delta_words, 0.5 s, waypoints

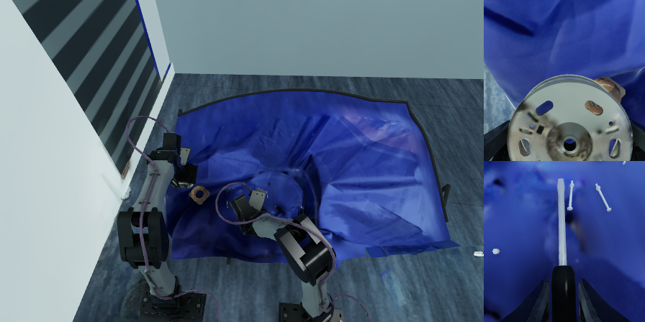R 73 987 444, 16 75 64, 97 2 -26, 20. L -205 849 511, 3 94 35, 99 0 -10, 77. Camera 1011, 2 82 57, 100 -2 0

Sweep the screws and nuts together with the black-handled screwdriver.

R right 14 up 22 near 5 tipaway 1 cw 3 tipright 1 close 20 L up 1 tipaway 0 close 40
